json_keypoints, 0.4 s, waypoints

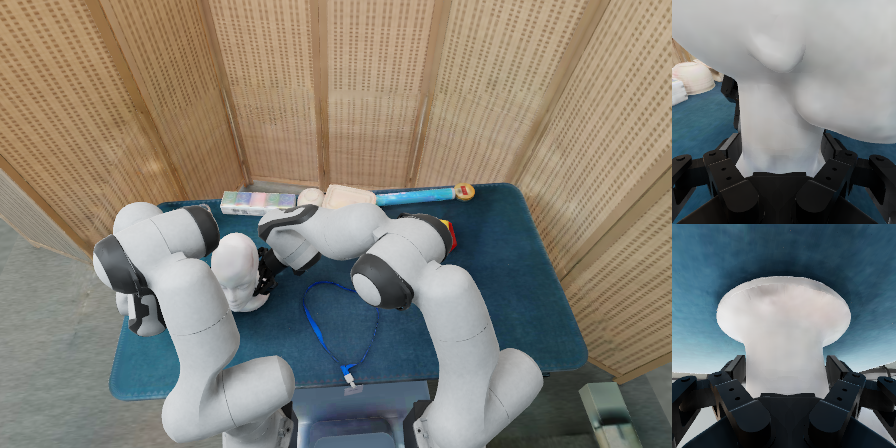R 395 317 63, -26 73 -64, -94 -34 0, 78. L 385 346 65, 32 -90 -29, -94 -33 1, 78. Camera -176 32 1198, 57 1 -82, 1 -100 -1
{"right": {"points": [426.6, 229.6, 138.9, 441.3, 333.2, 62.4, 349.1, 300.4, 62.9]}, "left": {"points": [347.0, 454.5, 99.4, 338.8, 329.7, 65.2, 431.2, 362.3, 64.6]}}

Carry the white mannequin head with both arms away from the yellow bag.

{"right": {"points": [426.5, 228.9, 129.5, 424.3, 327.1, 53.8, 365.4, 305.9, 53.9]}, "left": {"points": [346.0, 454.5, 92.5, 355.2, 335.4, 59.2, 414.2, 356.4, 58.9]}}
